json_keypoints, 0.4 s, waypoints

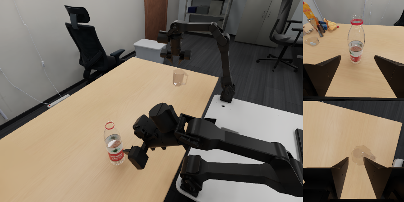R 359 -295 166, 4 -31 -95, -97 -25 4, 38. L 228 351 161, 83 17 -53, 20 -98 0, 85. Camera -15 608 619, 41 -66 -62, -85 -53 0
{"right": {"points": [353.9, -257.9, 279.9, 387.0, -287.9, 164.9, 331.0, -302.2, 167.0]}, "left": {"points": [128.0, 331.0, 224.1, 238.1, 299.5, 160.4, 217.4, 402.9, 160.8]}}

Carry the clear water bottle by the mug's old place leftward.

{"right": {"points": [353.7, -258.0, 280.1, 386.7, -288.0, 165.0, 331.0, -302.2, 167.1]}, "left": {"points": [120.9, 330.4, 233.5, 231.0, 299.3, 169.4, 209.7, 403.1, 170.1]}}
